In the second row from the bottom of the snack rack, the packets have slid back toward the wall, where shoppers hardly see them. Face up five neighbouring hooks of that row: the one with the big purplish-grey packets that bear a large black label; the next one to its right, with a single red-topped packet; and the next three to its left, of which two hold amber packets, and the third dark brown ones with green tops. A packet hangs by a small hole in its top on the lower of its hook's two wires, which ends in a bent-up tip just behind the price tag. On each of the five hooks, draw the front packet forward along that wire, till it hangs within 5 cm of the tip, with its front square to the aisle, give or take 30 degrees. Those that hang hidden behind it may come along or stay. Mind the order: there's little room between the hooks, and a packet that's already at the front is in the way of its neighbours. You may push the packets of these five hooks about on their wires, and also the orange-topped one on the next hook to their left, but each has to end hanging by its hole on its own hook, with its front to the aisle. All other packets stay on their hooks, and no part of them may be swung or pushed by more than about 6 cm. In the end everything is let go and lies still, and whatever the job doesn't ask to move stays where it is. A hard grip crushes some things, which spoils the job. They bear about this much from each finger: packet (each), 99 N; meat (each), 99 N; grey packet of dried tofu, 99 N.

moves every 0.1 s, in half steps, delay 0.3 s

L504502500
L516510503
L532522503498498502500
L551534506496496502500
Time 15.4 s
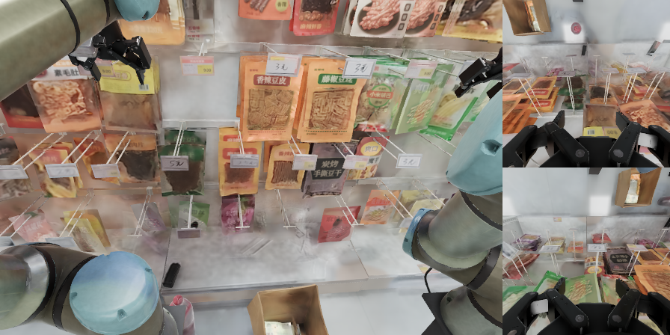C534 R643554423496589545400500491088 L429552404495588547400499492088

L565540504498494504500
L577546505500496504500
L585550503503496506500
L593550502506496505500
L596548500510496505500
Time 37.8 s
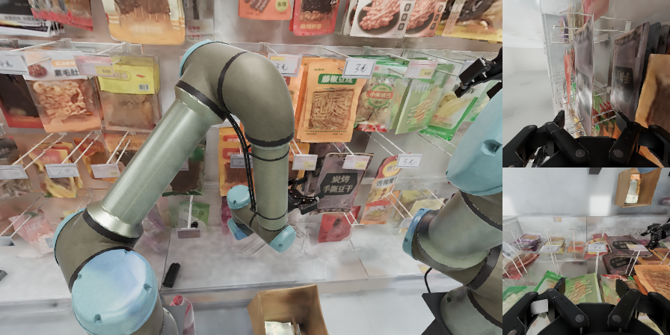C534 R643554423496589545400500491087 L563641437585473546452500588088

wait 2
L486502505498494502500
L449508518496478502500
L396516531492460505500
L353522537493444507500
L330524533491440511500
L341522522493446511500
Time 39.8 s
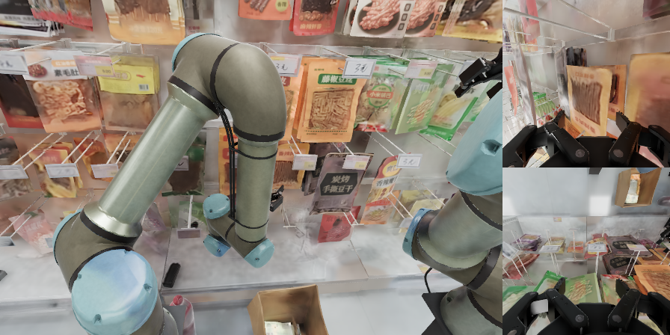C534 R643554423496589545400500491087 L526647447556483581418499557088

L515500529
L517502529
L518502527500500500496
L518502525
L513500511500504500478
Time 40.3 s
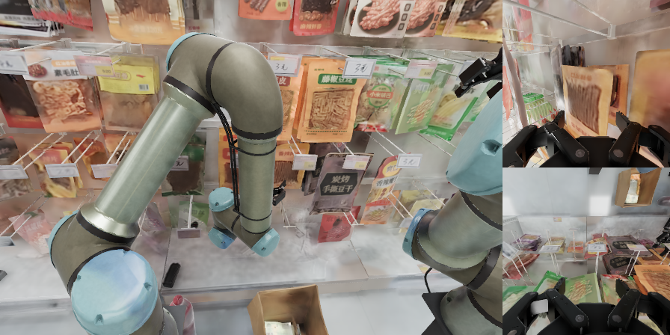C534 R643554423496589545400500491087 L529646454556483581418500557088

L508500497498508500481
L505502486498510500464
L503500484500510500480
L503500484500508500465
L501500484500508500480
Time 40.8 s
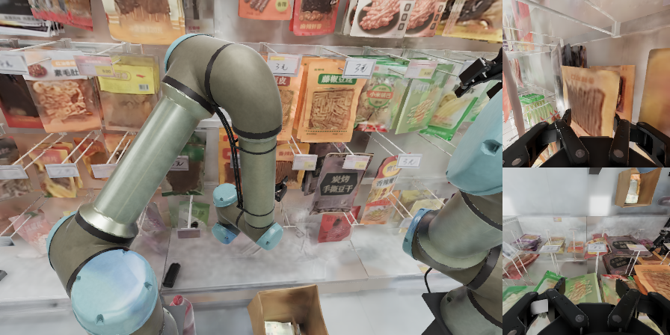C534 R643554423496589545400500491087 L532646456559483579420500559067

L502502482500508500464
L502498482500510500480
L500498480500512500471
L496498480500512500486
L494494474500516498488
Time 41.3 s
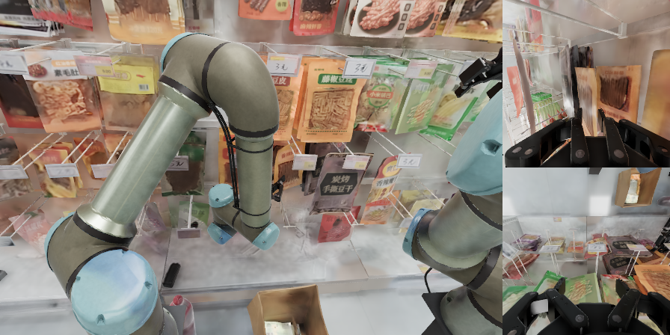C534 R643554423496589545400500491087 L533646453564483575424500565022

L491494471500518498494
L491492469500520500495
L491492469500520500495
L495492468500522500495
L495496466500524500495
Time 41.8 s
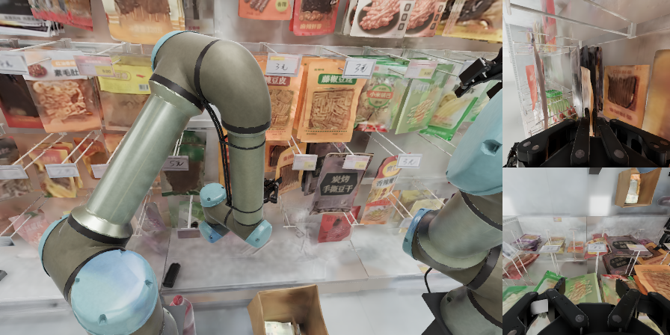C534 R643554423496589545400500491087 L532646447572483567432500573005

L499496466500524500495
L499494466500524500495
L501494468500524500495
L499496470502522500495
L500498480500516498495
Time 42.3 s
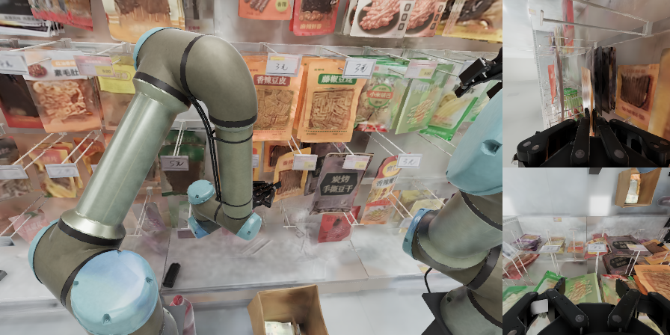C534 R643554423496589545400500491087 L531645440583484553446500584005

L501498488500508498495
L502500496
L500500496500502500495
L500500496500504500495
L500500496500504500514
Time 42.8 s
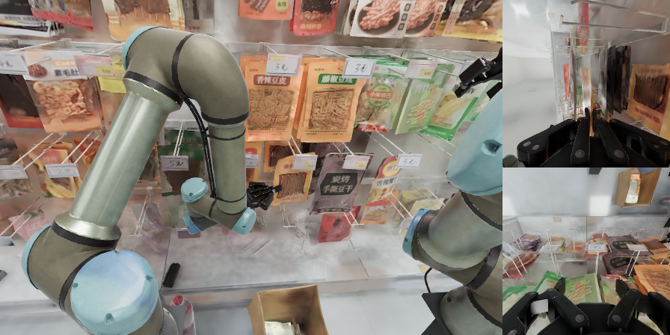C534 R643554423496589545400500491087 L531645434589483542458500591005

L500500498500502500513
L492500497500498500530
L485500493500496500520
L483498491500496500517
L485496493500496500522
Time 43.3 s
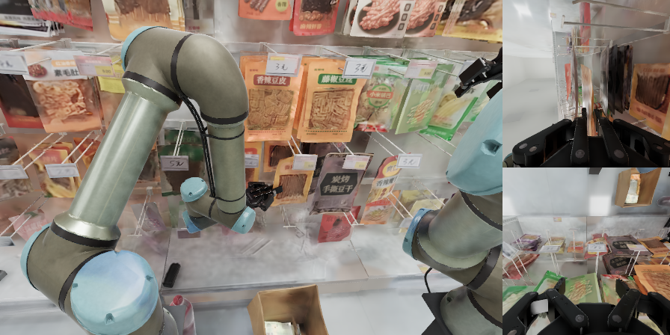C534 R643554423496589545400500491087 L531644434590483540459500591017

L486494495500496500518
L488496495502496500517
L488496495502496500505
L490496495502496500518
L489496493500498500518
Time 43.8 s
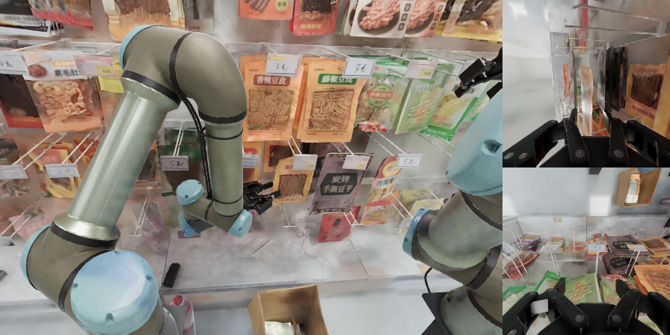C534 R643554423496589545400500491087 L527644432588483544456501590051

L494494495500498500518
L494494495500498500507
L494496497
L494496497
L496496498
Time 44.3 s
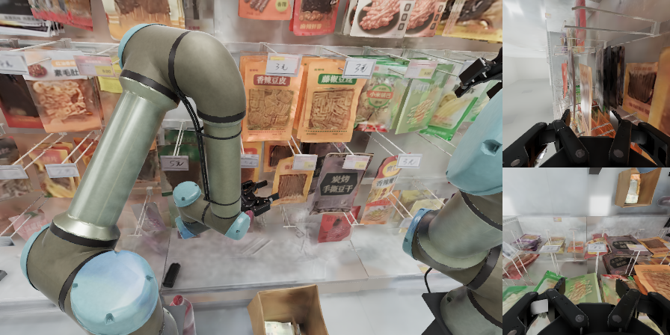C534 R643554423496589545400500491087 L525644431587483546453500588071

L494488495500496500517
L491480491500492500517
L493484493500494500517
L498492496
hold
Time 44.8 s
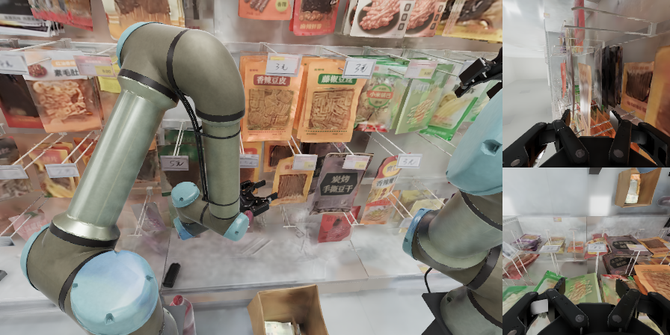C534 R643554423496589545400500491087 L524643431586483548451500587077

hold
hold
L450508522500486500500
L335522563502450500500
L224536584502418500500
L290528554500438500500
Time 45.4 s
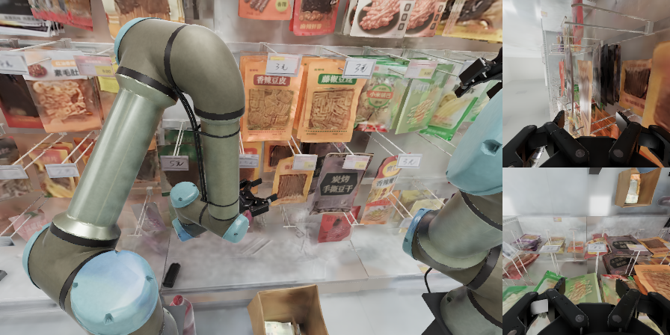C534 R643554423496589545400500491087 L523641430585483550449500586088

L354518525500458500500
L446506507500486500500
L458504504500488500500
hold
hold
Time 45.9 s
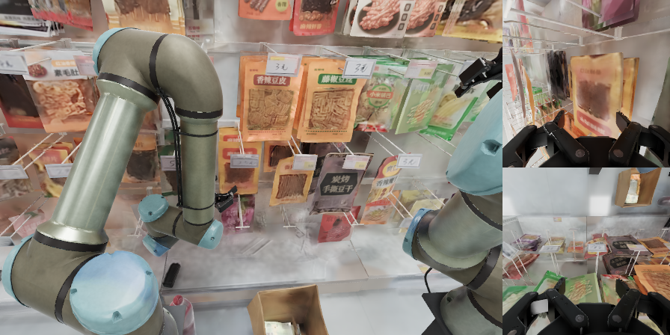C534 R643554423496589545400500491087 L483646442558483580419500559088

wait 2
L501498512
L504500524
L507500534
L507500534
L509500533
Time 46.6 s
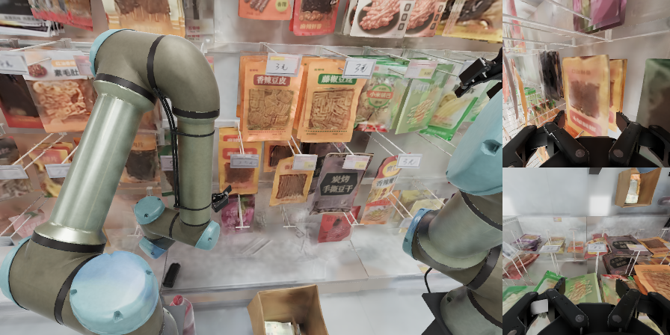C534 R643554423496589545400500491087 L481647443556483581418500557088

L509500533
L513500531
L515500529
L518500527
L520500526
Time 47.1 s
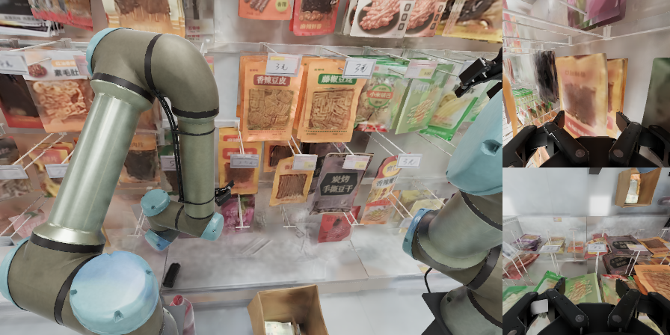C534 R643554423496589545400500491087 L483647450556483581418500557088

L517500513500504500479
L512500499500508500479
L507500485500510500461
L504500482500510500477
L502500480500508500464
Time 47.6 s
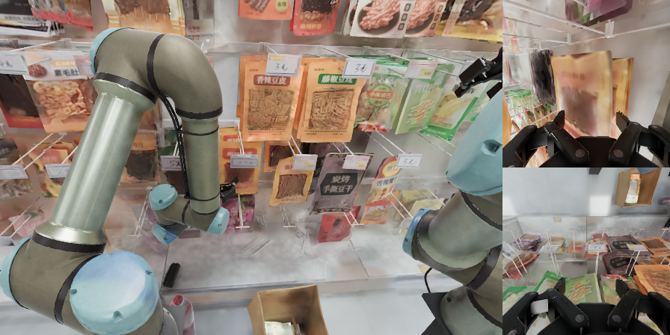C534 R643554423496589545400500491087 L486647455557483580418500558080

L502500480500508500480
L502500480500508500465
L502498480500510500480
L500498478500512500470
L500498478500514500485
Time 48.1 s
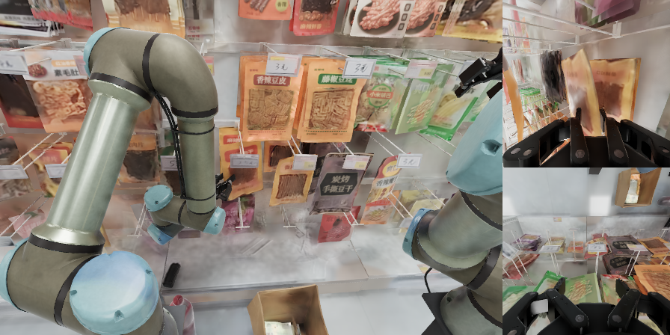C534 R643554423496589545400500491087 L487647451563483576423500563032

L494498474500518500487
L491496471500522500493
L487492469500526500494
L489492469500528500494
L491494471500530500494
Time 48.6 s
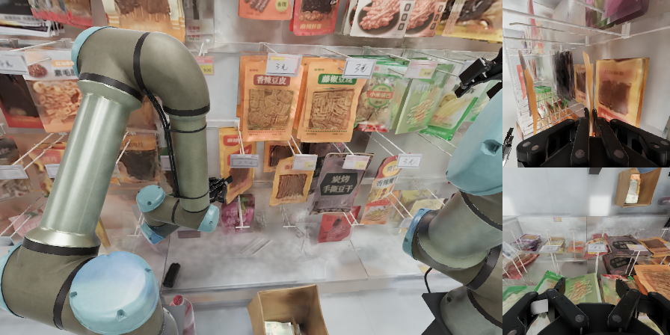C534 R643554423496589545400500491087 L487646445571483569430500572007

L497496468500532500494
L499496468500532500494
L499498466500532500494
L499500466500532500494
L499502468500530500494
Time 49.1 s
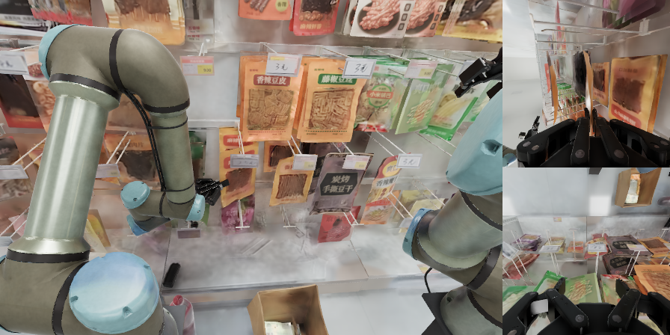C534 R643554423496589545400500491087 L485645438585483550449500586006

L500502478498522500494
L499502490498512500494
L500500496
L500502496500504500494
L500502496
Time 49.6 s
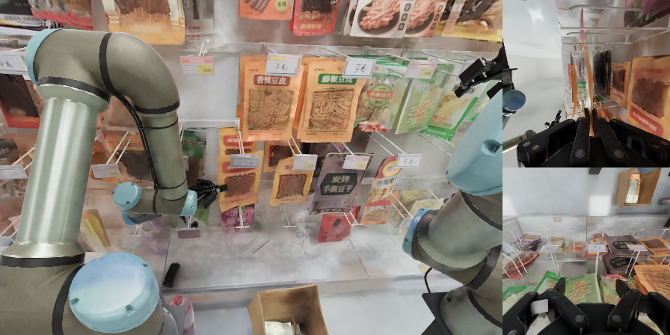C534 R643554423496589545400500491087 L485644431594483531469500595006

L500502496500504500514
L500500500500502500512
L492500499500498500530
L486500497500496500520
L482500496500494500517
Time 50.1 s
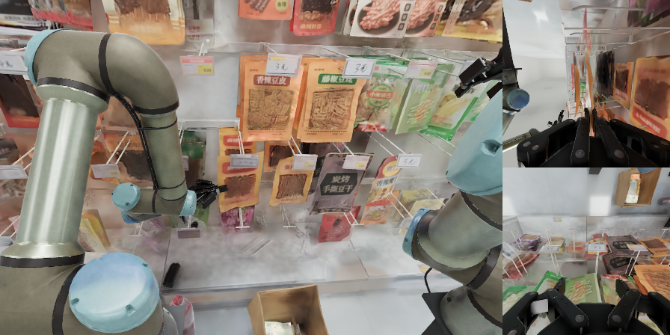C534 R643554423496589545400500491087 L485644430595483528472500596011

L484498495500496498522
L486498495500496500517
L486498497500496500517
L488500497500496500509
L490498497500496500518
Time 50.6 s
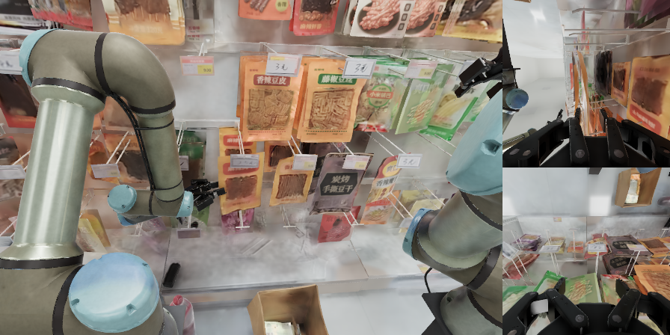C534 R643554423496589545400500491087 L482644430594483530469500595040

L490498497500496500518
L492498497498496500518
L492498499500496498505
L494498499
L492500499
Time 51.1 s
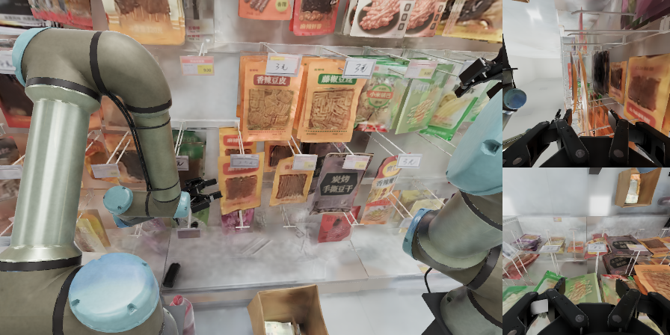C534 R643554423496589545400500491087 L479644429593483533466500594068

L494500499
L492494495498496500517
L489486493498492500517
L492486495500494500517
L496492498500498500505
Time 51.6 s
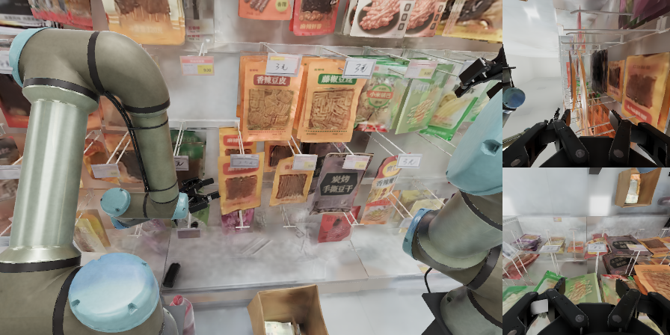C534 R643554423496589545400500491087 L478643429592482535465500594071

hold
hold
hold
hold
L474502506500490500500
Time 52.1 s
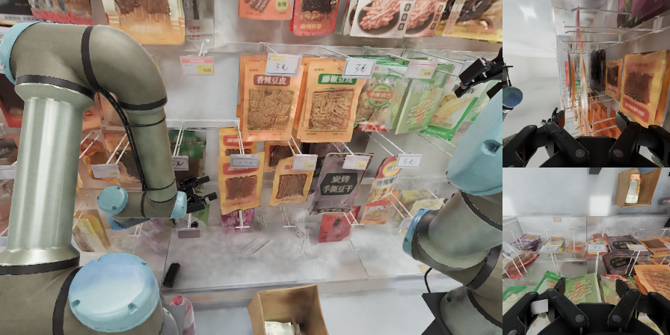C534 R643554423496589545400500491087 L477641428591483537462500593088

L407510514500466500500
L321518518502436498500
L267526504500418500500
L272528486498418500500
L335524478496442502500
L420514485498472500500
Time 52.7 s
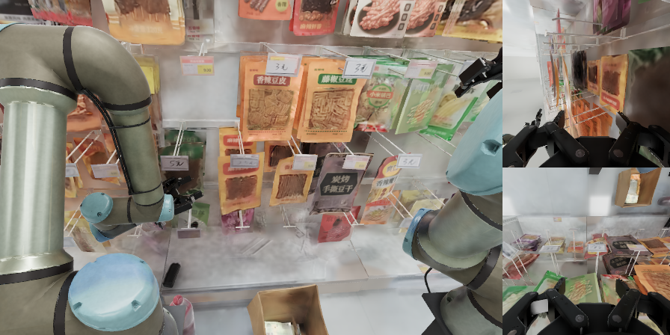C534 R643554423496589545400500491087 L457643430579482559440500580088

L480506496500494500500
hold
hold
hold
hold
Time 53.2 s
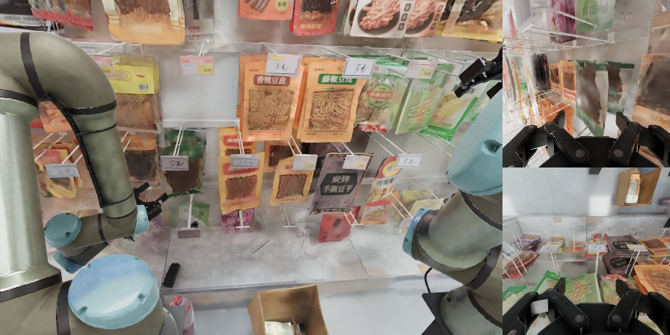C534 R643554423496589545400500491087 L430646428556483581418500557088

L505502512
L508500521
L511500531
L509500531
L511498531
L511498531
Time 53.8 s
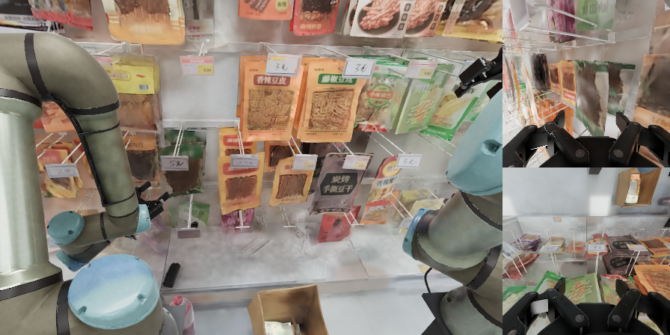C534 R643554423496589545400500491087 L431647430556483581418500557088

L513498531
L513498531
L515498529
L516498527
L516498523500502502489
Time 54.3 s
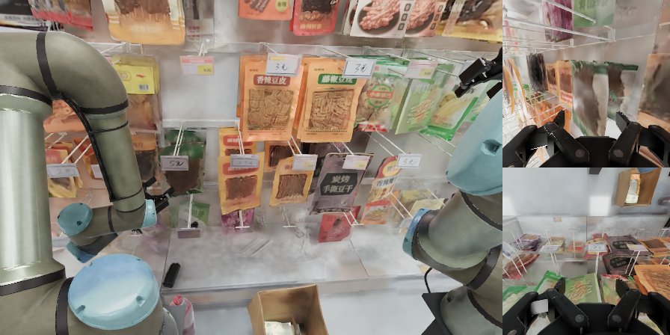C534 R643554423496589545400500491087 L434647437556483581418501557088

L516498519500504502489
L509496509500506500471
L504496502500508500482
L499498494500508500465
L499498492502508500480
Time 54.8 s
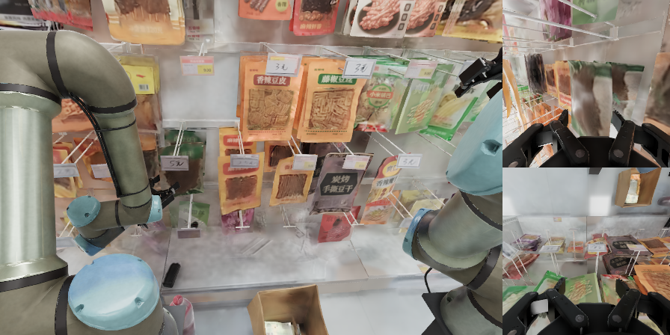C534 R643554423496589545400500491087 L437647442557483580419500558077

L499498490502508500465
L499500490500510500480
L497500492500510500465
L497500492500510500480
L497498486500506500476
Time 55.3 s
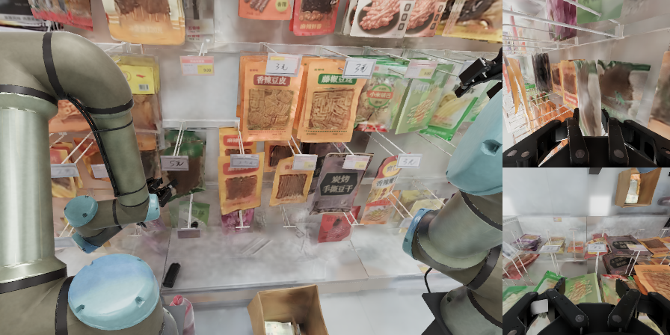C534 R643554423496589545400500491087 L437646440562483576423500563033

L498498480500506500490
L500494472500504500490
L497494468500504500490
L499494466
L497494468500504500491
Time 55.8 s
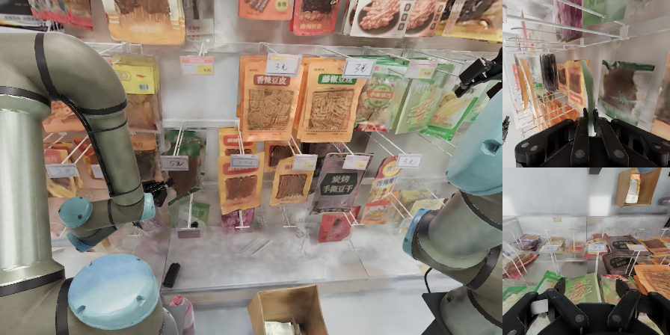C534 R643554423496589545400500491087 L437646437567483572427500568010

L501494468
L501496468500504500491
L503496468500504500491
L501496468
L501496468502504500491
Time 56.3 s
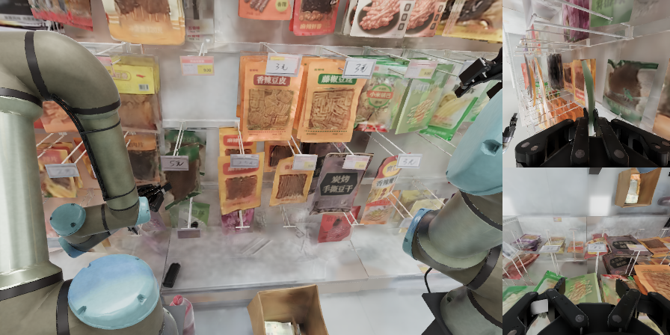C534 R643554423496589545400500491087 L437645430569483570429500570010

L503496466
L503498468500504500491
L503500468
L500500478
L501498486
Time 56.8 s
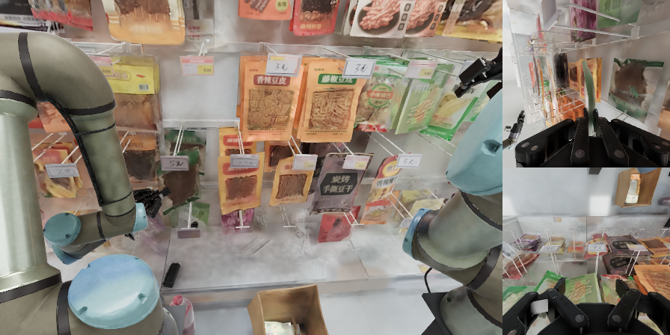C534 R643554423496589545400500491087 L438644423571483568431500572010

L499500494500502500491
L501500494
L500500496500502500514
L500500496500500500508
L494500503500500500512
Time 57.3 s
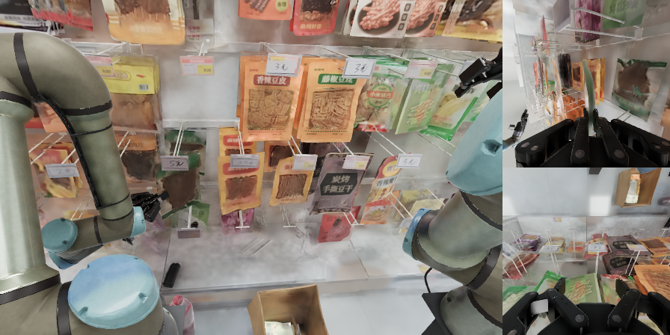C534 R643554423496589545400500491087 L438644419572483567432500573010

L489502507
L485502511
L485502511
L485500511500500500505
L485502511500500500505
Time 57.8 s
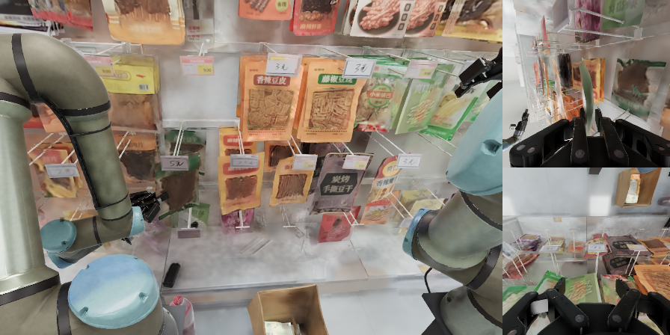C534 R643554423496589545400500491087 L437644419572483567432500573021

L485502511500500500507
L485502511
L485502511500500500505
L485502511
L485502507500500500511
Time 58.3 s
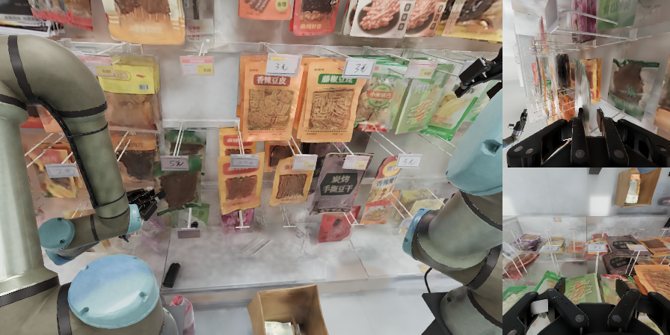C534 R643554423496589545400500491087 L434645422572483567432500573027

L484500503500500500508
L484500497500500500525
L485498493500500500518
L487498491500500502517
L491498491500500500522
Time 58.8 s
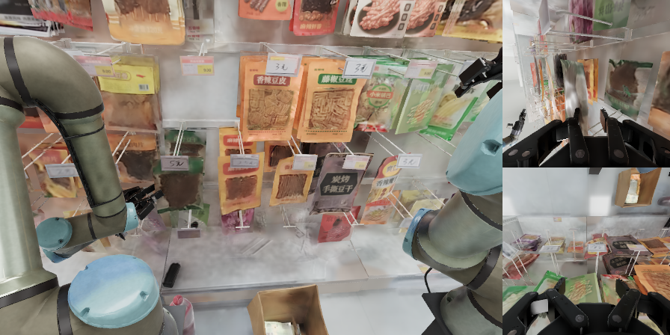C534 R643554423496589545400500491087 L430645424572483567432500573039

L491498491500500500518
L491498491500500500517
L491500491500500500505
L495500494
L491490491500500500514
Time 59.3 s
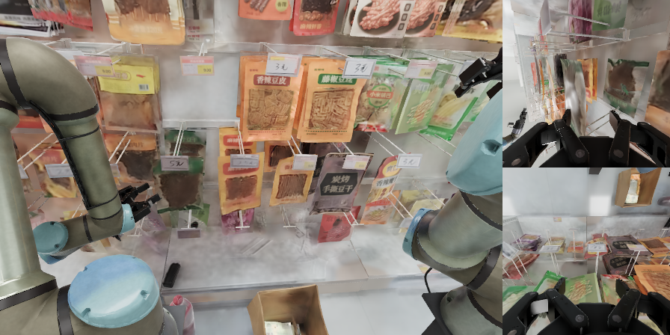C534 R643554423496589545400500491087 L428644422572483567432500573072

L487480485500500500514
L487480487500500500514
L494490495
hold
hold
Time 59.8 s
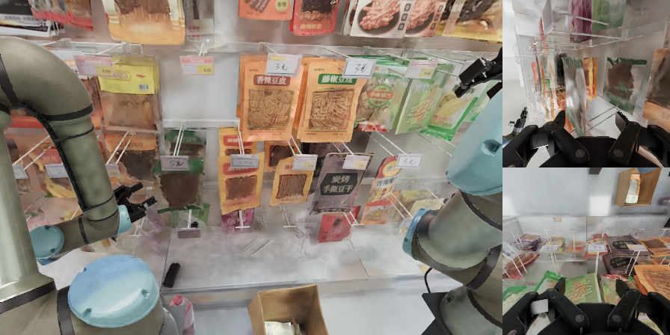C534 R643554423496589545400500491087 L425642420572483567432500573087

hold
L477500484500490502500
L431500446500472500500
L394500409500454500500
L404498412500458500500
L450500452500476500500
L487498487500494500500
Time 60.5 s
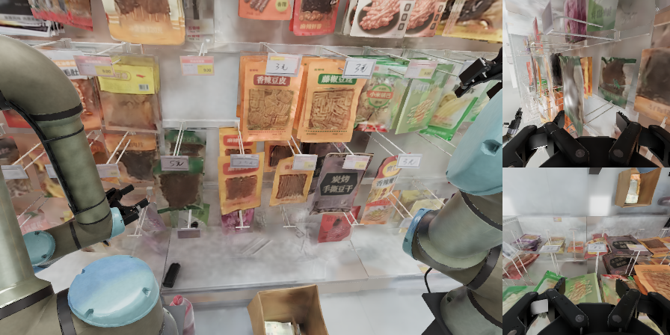C534 R643554423496589545400500491087 L418642414565483574425500566088

hold
hold
hold
hold
hold
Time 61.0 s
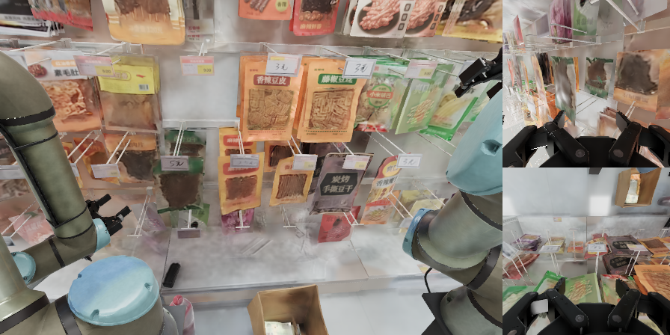C534 R643554423496589545400500491087 L409642406554483583416500555088

hold
hold
hold
hold
hold
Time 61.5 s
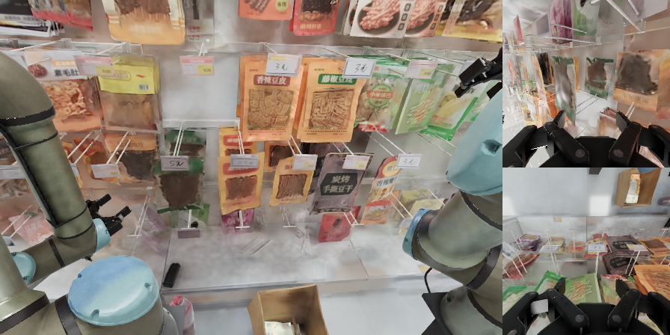C534 R643554423496589545400500491087 L409642406554483583416500555088

hold
hold
hold
hold
hold
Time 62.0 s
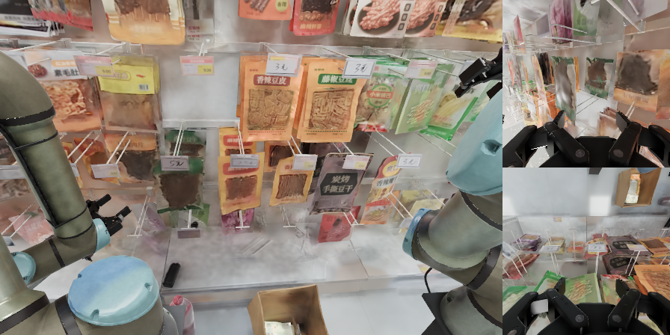C534 R643554423496589545400500491087 L409642406554483583416500555088

done
